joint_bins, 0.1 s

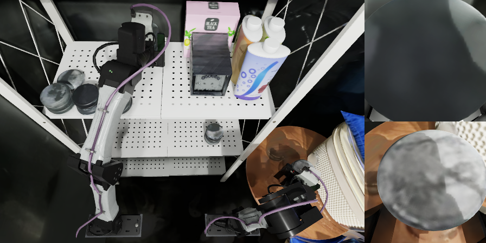R joints -69 92 10 63 -27 -9, 186 -512 58, 73 -63 -28, -65 -76 2, 83. L joints -18 115 140 -47 -11 -4, 520 89 411, 93 -11 -36, -12 -99 -1, 82. Camera -32 -14 926, 48 -2 -88, -1 -100 2

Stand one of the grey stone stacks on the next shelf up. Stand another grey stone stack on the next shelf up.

128 128 128 128 128 128 200 128 127 125 129 128 128 199
